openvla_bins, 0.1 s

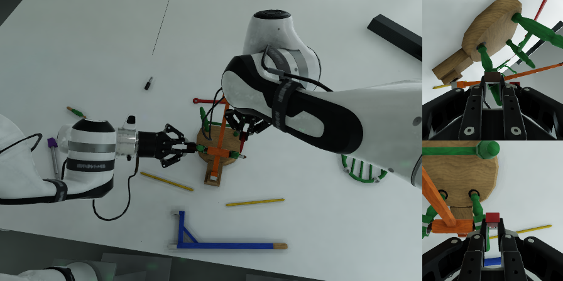R 99 -15 688, -5 64 77, 98 17 -8, 15. L -64 22 718, 91 7 41, 17 -96 -20, 22. Camera 756, 1 -45 -89

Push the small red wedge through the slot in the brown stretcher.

128 128 128 128 128 128 0 128 128 128 128 128 128 1
